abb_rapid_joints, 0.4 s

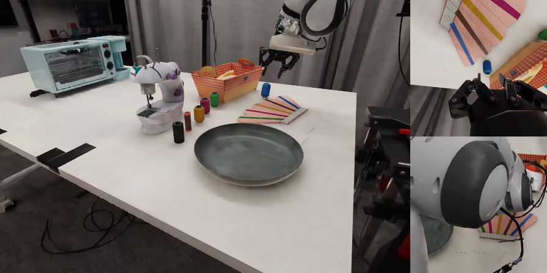R joints -34 31 -6 -126 -27 179 63, 508 -379 98, 25 -28 -93, 94 30 17, 56. Camera 390 518 320, 36 -80 -49, -92 -39 -3
MoveAbsJ [-33.6,31.0,-5.7,-126.1,-27.0,178.6,63.0], vmax, fine, tool0;
g_MoveTo 55.9;

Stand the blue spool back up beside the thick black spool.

MoveAbsJ [-33.6,35.6,-5.9,-122.6,-26.8,179.5,63.0], vmax, fine, tool0;
g_MoveTo 56.2;
